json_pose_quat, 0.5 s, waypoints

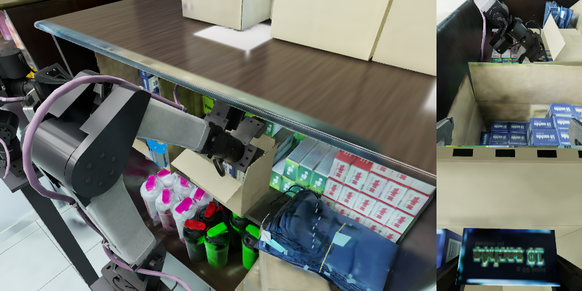R 377 -291 114, 69 -5 -72, -6 -100 2, 62. L 160 100 248, 34 -94 0, -1 0 -100, 88. Camera -81 -580 611, 58 50 -65, 64 -77 -1
{"right": {"position": [0.377, -0.291, 0.114], "rotation": [0.019, 0.927, -0.023, 0.373], "gripper": 0.062}, "left": {"position": [0.160, 0.100, 0.248], "rotation": [0.121, -0.127, 0.695, -0.697], "gripper": 0.088}}

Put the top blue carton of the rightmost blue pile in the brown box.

{"right": {"position": [0.376, -0.291, 0.112], "rotation": [0.023, 0.929, -0.022, 0.370], "gripper": 0.077}, "left": {"gripper": 0.089}}
